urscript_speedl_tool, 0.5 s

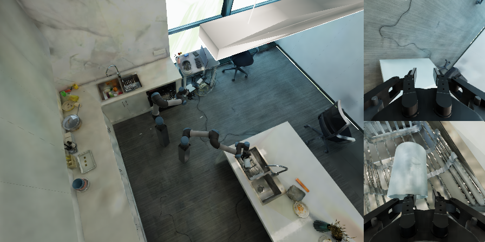R 921 2610 694, 4 84 -54, -100 0 -7, 34. L 186 2347 1604, 70 71 -5, 56 -50 66, 35. Camera 2987, 0 89 45, 100 0 0

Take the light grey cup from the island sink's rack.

speedl(in_tool([0.000, -0.001, 0.014, 0.00, 0.00, 0.00]), a=5) # right
rq_move(154) # right
speedl(in_tool([0.000, 0.000, 0.000, 0.00, 0.00, 0.00]), a=5) # left
rq_move(149) # left
